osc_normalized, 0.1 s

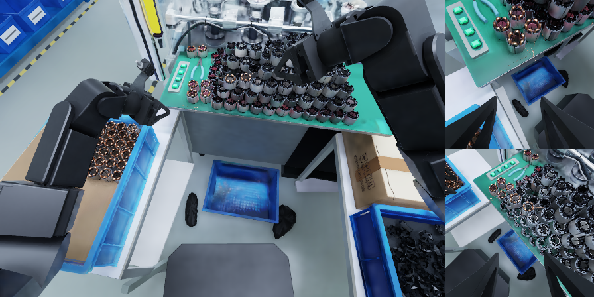R 568 -107 451, 51 44 -74, 66 -75 1, 53. L 593 202 296, 51 -45 -73, -65 -76 0, 53. Base. Camera 218 27 717, 50 0 -87, 0 -100 0

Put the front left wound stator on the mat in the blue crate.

[0.000, 0.000, 0.000, 0.000, 0.000, 0.000, -0.06, 0.000, 0.000, 0.000, 0.000, 0.000, 0.000, -0.06, 0.029, -0.010, -0.003]
